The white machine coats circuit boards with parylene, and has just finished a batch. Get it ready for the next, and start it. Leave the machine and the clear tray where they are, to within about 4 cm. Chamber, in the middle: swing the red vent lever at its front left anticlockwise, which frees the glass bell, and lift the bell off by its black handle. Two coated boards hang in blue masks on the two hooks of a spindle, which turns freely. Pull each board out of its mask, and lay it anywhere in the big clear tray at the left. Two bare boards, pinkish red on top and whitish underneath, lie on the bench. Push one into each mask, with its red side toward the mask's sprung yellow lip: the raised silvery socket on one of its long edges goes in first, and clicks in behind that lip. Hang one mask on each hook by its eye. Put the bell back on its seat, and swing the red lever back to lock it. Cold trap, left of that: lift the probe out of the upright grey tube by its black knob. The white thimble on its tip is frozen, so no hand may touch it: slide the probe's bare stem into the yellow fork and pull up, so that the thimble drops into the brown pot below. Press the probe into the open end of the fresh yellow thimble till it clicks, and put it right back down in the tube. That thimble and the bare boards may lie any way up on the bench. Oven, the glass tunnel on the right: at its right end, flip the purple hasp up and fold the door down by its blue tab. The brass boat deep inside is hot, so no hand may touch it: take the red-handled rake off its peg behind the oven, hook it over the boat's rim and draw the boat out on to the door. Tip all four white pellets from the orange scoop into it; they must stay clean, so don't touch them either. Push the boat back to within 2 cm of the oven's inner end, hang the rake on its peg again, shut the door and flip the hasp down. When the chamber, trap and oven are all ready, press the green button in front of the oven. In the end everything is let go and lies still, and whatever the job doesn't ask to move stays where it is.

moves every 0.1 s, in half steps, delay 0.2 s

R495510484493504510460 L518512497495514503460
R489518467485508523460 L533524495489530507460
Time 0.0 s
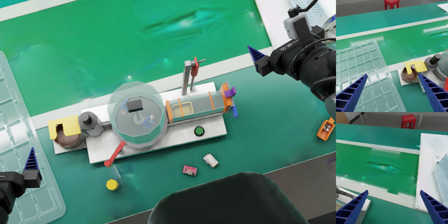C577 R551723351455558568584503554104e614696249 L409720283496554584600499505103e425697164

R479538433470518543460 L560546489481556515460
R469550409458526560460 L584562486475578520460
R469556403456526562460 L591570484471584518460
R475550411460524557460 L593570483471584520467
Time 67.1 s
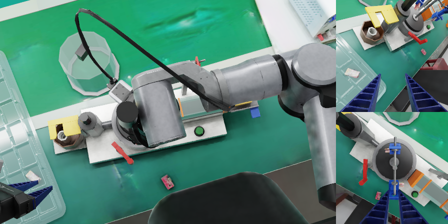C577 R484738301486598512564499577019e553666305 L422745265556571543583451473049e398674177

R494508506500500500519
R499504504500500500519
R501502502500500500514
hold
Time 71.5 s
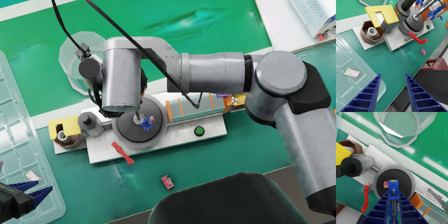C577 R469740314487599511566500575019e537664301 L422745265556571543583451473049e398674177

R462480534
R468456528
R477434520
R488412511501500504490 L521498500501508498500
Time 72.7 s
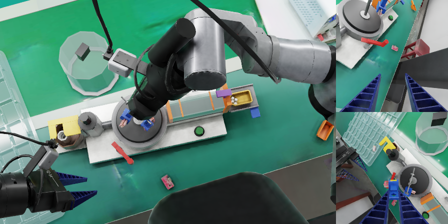C577 R476717301442580483532541586019e574668303 L454740264579560514554443438050e398683193

R544528446487490536490 L564488503505526491500
R527514460494490532490e550548434 L544494501502518494500e519526535
R546534451489490530490e547556416 L563488500502524492500
R531514459494490534490 L542492500502516494500
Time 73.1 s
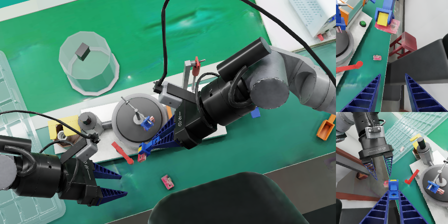C577 R487722285423554466501554584019e600682286 L471737264585553496533443425050e401691206

R530526471489498522490 L535492502502512494500
R523516474494494521490 L529496501501512496500
R514514483495498511490 L523496501501508496500
R503506497 L506498500
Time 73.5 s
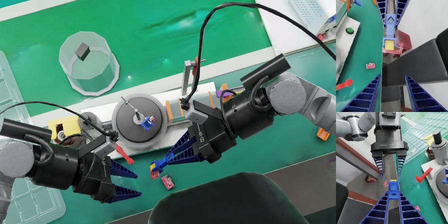C577 R494725277416535458483557581019e606691273 L480735264586550487522442421050e404694213

hold
hold
hold
L519492506499500502500
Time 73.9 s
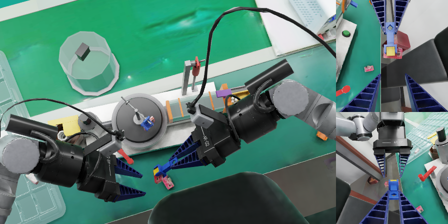C577 R495727276415532458482558580019e607692270 L481735265586549485519442421050e406695215

L534486512
L536482517
L530482520
L517490512498498499460
L507498504498498499460
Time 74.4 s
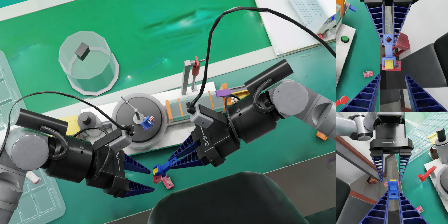C577 R495727276415532458482558580019e607693270 L487732267585550485519443421050e407696218

L502502501498500501465
L502500501498500501467
L502500501498498501467
L502500499498498499467
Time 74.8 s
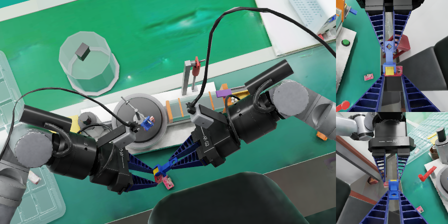C577 R495727276415532458482558580019e607693270 L488731268585550485519443420034e407696220

L490508491
L477514485
L462520480500498506490
L453522482501494511490
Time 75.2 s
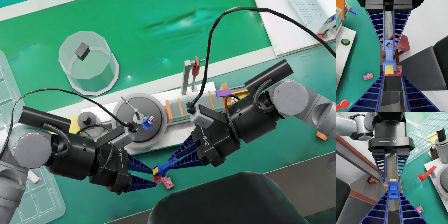C577 R495727276415532458482558580019e607693270 L487732267586549485520442421034e407695219

L419526485507486525490
L387534486511478539490
L375534485513474546490
L374534480513474546490
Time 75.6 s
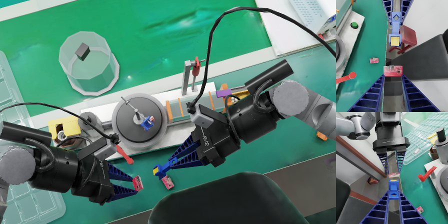C577 R495727276415532458482558580019e607693270 L473738264579561493533449421034e401690209

L372534480511474545490e482442415
L372536480511474545490e493446420
R522500505502500499490 L374536482511474545490
R544502507503500497490 L374536480511474545490
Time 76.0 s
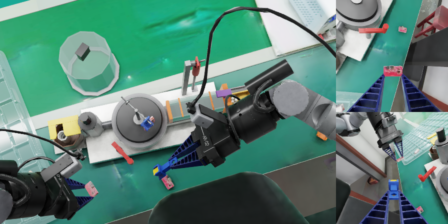C577 R495727276415532458482558580019e608692270 L445746260552584513561473426034e395677192

R586502512505500491490 L391556479509480532490
R617502513506500487490 L408578478505488518490
R622502517506500487490 L431586481501492509490
R617502515505500489490e543460457 L450582485
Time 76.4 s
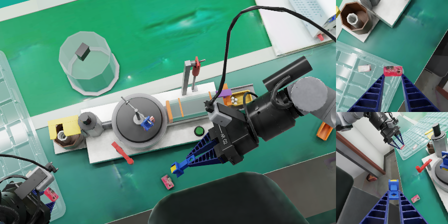C577 R508727278417536458484556581019e614687267 L421756257524593526576499435034e396670180

R584504513505502491490e524486461 L473562492
R551504510502502494490 L490542499
R524500505 L499520502501500498514
R508502502 L499506502500500500513
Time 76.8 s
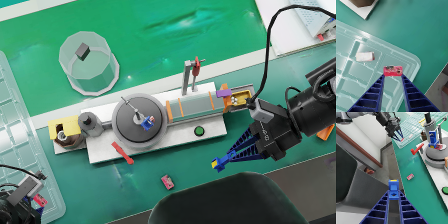C577 R528727280419543459487553583019e622679260 L412771255521594527578501437034e398676178

L499500502500500500510
hold
hold
hold
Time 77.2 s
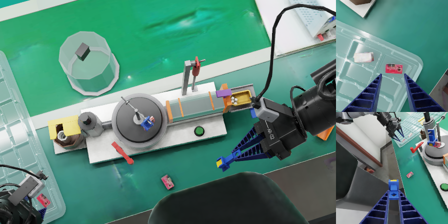C577 R530727280420544460487554583019e622678259 L412772255521594527578500437046e399677179

hold
L500476500
L500452500
Re493522488 L515440505502502501500
Re491526487 L536440507
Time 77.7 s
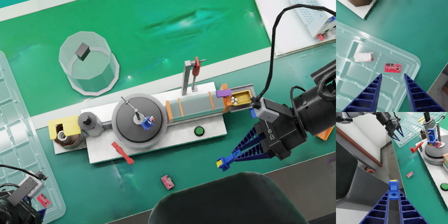C577 R530727280420544460487554583019e622678259 L412769254522594526577500437046e398676179

R498496501 L586454514501508498505e500510508
L625470522502514501505e507544525
L649482527503516497500
Re493520489 L648488529503518497500
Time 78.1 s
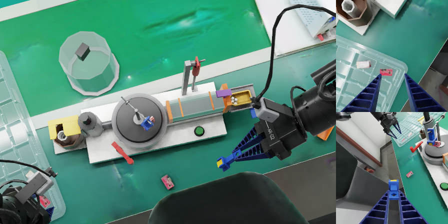C577 R530727280420544460488554584019e621681257 L424759256522594526575500434049e397674180

Re491524489 L642512535503518497500
L638534540501516496500
L639536530499514496500
L641530524501514498500
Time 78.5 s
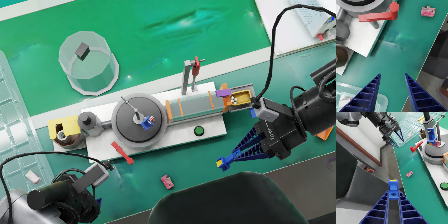C577 R530727280420544460487554583019e620684256 L453760263526593524566501425050e403691192

L638522513501514498500
Re492518491 L633512503501514496500
Re490522491 L592506499501508498500
L559504497501504498500
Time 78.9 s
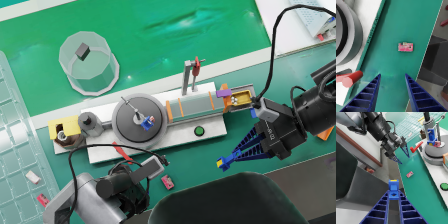C577 R530727280420544460488554583019e620684256 L482766267530593522558501418050e418707207

L525502499
L506500500
hold
hold
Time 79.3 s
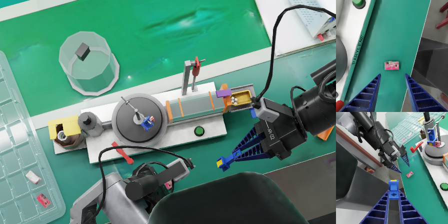C577 R530727280420544460487554583019e619687255 L493767267532592521554500416050e425712211

L501512504
L504526507
L505536506
L503540503
L502534499
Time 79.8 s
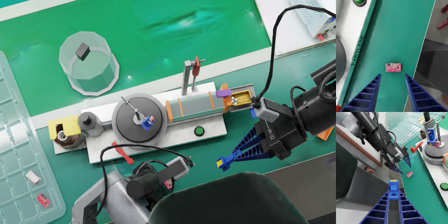C577 R530727280420544460487554583019e619687255 L493770268532592521556500417050e426712211

L503528497
L502514499500502500460
L501504498499502502460
L502500501500502500465
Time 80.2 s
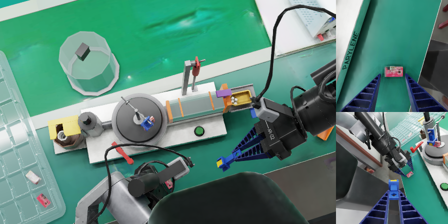C577 R530727280420544460487554583019e619687255 L493776268531593521556500417043e427713210

L504500501500500500467
L502500501500500500467
L502500501500500500467
L500480500
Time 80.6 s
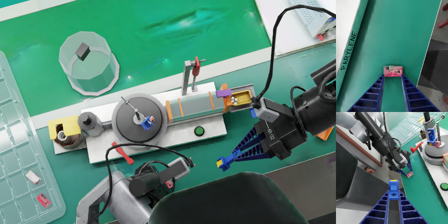C577 R530727280420544460487554583019e619687255 L493777268531593521555500417034e427713210

L500462500
L505430504500500494490
L507408504499500489490
L525414506494506467490
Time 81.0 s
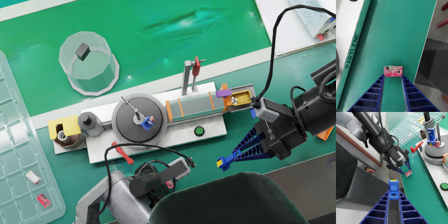C577 R530727280420544460487554583019e619687255 L493771267532593519554499416034e426712211

L542432500488510444490
L539442504484510436490
L544444501479512433490
L542448505478510435490
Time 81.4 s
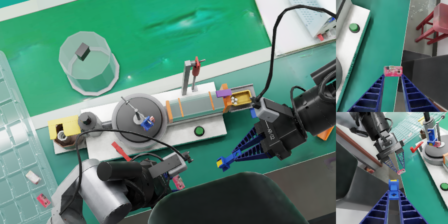C577 R530727280420544460487554583019e619687255 L501754266560579509544476414034e423710212

L545448503478510437490
L546454514485508460490
L546460529493504481490
L540464525499502491490
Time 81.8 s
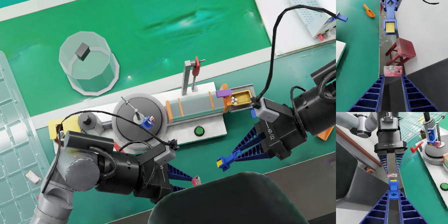C577 R530727280420544460487554583019e619687255 L511742266589544492518448417034e424711213

L528478517
L516490509
L505496504
hold
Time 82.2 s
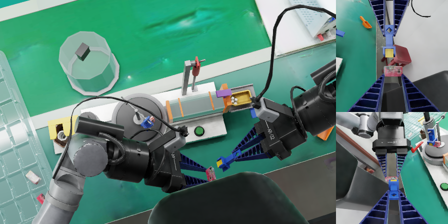C577 R530727280420544460487554583019e619687255 L518736270592538490514446417034e429712220

hold
L509496505500496500490
L519492508
L523486507
L520486510
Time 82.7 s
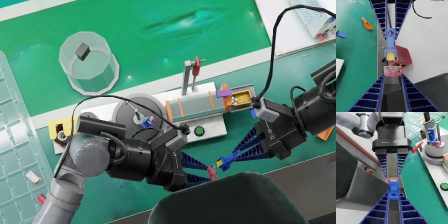C577 R530727280420544460487554583019e619687255 L519736271592539491515446417034e429712221

L519486512
L517486512
L512490508
L503496503
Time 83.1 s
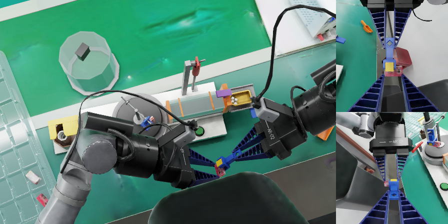C577 R530727280420544460487554583019e619687255 L523733273592539491515446417034e431712223

L502500501
hold
L502498501500498500517
L502498501500498500517
L502500499500500500513
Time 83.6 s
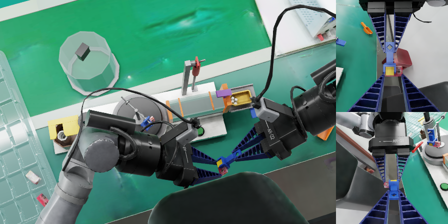C577 R530727280420544460487554583019e619687255 L524732274592539492515446417035e432712224

hold
hold
hold
hold
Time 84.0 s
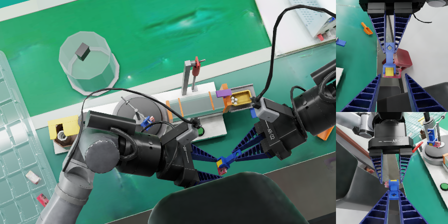C577 R530727280420544460487554583019e619687255 L524732274592539492515446417049e431712224

L480492502
L461484505
L417488512502490507500
L385494513504484514500
R479494513503504490490 L368502514502478520493
R461486524503508482490e488502532 L368504516502476521493
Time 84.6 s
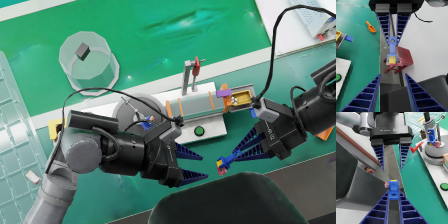C577 R530727280420544460487554583019e618687256 L512730275591542495520447418049e425709221

R422468543509510469490e472492579 L364506515502476520500
R391460561513516458490 L364508515502476520500
R378456565517514457490 L364510515504476520500
R378460565516516455490 L364506515504476520500
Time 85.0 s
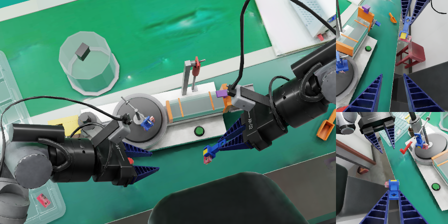C577 R519724288427560468507553584019e613685267 L484732278583555511542452423043e412702211

R375466566516518455490 L364506515504476520500
R374472570520520456490 L363508517504476520500e479472460
R374482570520524456490 L364508515505474518500e486476464
R375488573520526456490 L360508513505474518500
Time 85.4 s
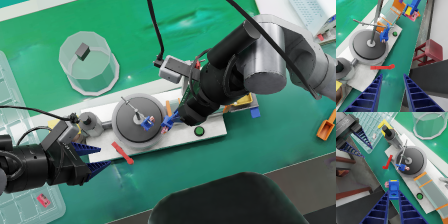C577 R493718302449585486537537585019e585676296 L456734281571566526562462431043e404694201

R384496571520526456490 L359508515504474520500
R391498569519526460490 L361508516506474521500
R430528545513520472490e367442457 L371506513507476517500
R466554529509514484490e426478467 L379506511506478514500
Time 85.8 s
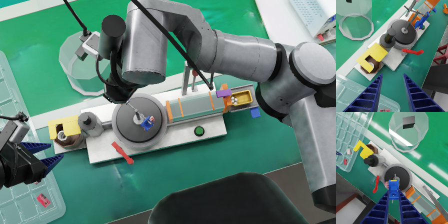C577 R468716316477597506560510580019e544662303 L427735285555573541578473444043e401689195

R495580515505506491490 L414504507503484511500
R504592499 L446502504501490509500
R516574488 L474500503
R520544481 L490498499
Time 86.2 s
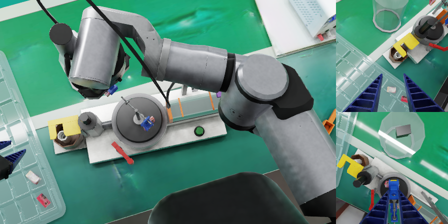C577 R460729321487598512566499575019e528659297 L407737287541576550587482455043e399687193

R512516489 L496498499
R503504497
hold
hold
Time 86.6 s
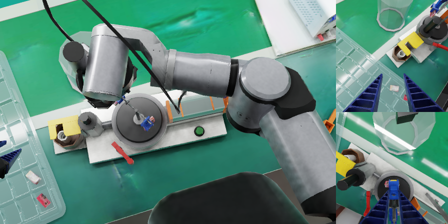C577 R463737319488599512566499575019e531664298 L405737287540577550588483456043e399686193

hold
hold
hold
hold
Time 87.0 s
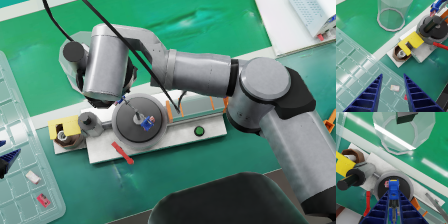C577 R463737319488599512566499575019e531665298 L404737287539577550588484456043e399686193

hold
R506502494501500502490
R514504488
R522510482
R523512480
R520514481
R517516484
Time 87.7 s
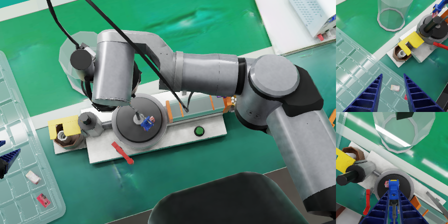C577 R466738317486598513566500575019e535666299 L404737287539577550588484456043e399686193

R511510491500500500519
R505504497500500500519
R502502499500500500514
R502502499
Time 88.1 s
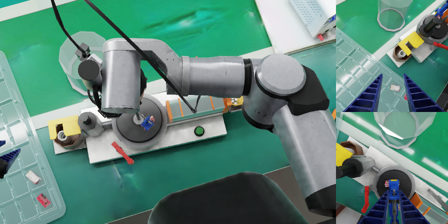C577 R468739314486598513566500575028e538667300 L404737287539577550588484456043e399686193

R502502499
R504502499
R504502499
R502480501
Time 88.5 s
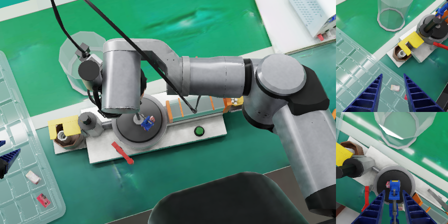C577 R468739314486598513566500575036e538667300 L404737287539577550588484456043e399686193

R502458501
R508440494
R521436487
R559444464500504500500e558466524
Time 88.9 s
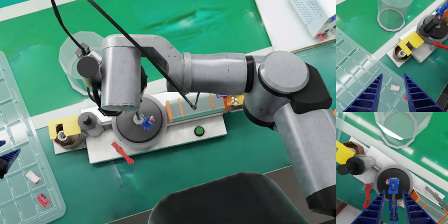C577 R469734314487598513567499575036e540665301 L404737287539577550588484456043e399686193

R593456443500510500500e588468527
R603468444499514504500 L508494523504502501500
R595472450495520509500 L515488546505504504500
R579478474485546521500 L533476590510506509500
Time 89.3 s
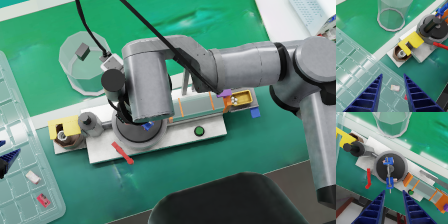C577 R483723306487598513572501569036e553659305 L404736287539577551588484455043e399686194

R564486497480568530500e629500487 L547468621513508512500
R557492513475580532500e633504474 L563468630514508509500
R553492518471584533500 L568476627511506505500
R552494522465586533500 L583488619508504502500
